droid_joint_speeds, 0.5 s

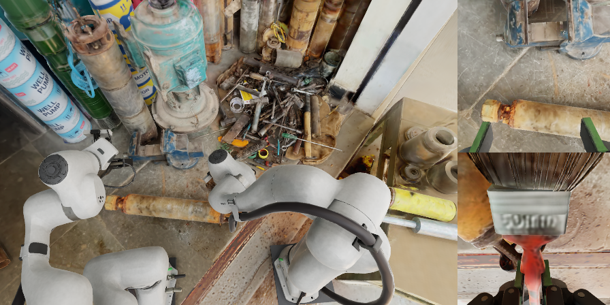R joints 48 -8 -4 -152 1 131 1, 257 -53 133, -17 -13 -98, 70 -71 -3, 14. L joints 5 -63 7 -160 2 127 11, 351 365 403, 48 0 -87, 0 -100 -1, 86. Camera -85 -25 1213, 48 -2 -88, -8 -100 -2

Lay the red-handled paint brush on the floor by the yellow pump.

[0.23, 0.07, 0.20, 0.08, 0.03, -0.10, -0.06, 1.00, 0.00, 0.00, 0.00, 0.00, 0.00, 0.00, 0.00, 0.00]
